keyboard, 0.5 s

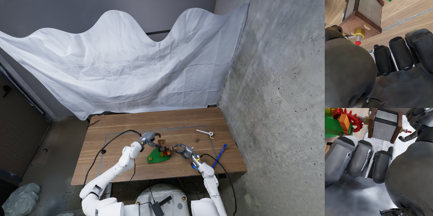R 75 1093 534, -99 -11 -8, 12 -44 -89, 53, tips -76 -135 221, -75 -201 222, -31 -144 124, -10 -148 121, 4 -149 111. L -62 1057 581, 50 87 1, -8 4 100, 74, tips -62 120 229, -62 208 230, -23 143 133, -4 147 129, 11 154 118. Camera 1311, -2 75 67, 100 3 0

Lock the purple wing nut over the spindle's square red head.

R> d49 f47 s15 i4 e4 l19 x1 L> a3 r7 z2
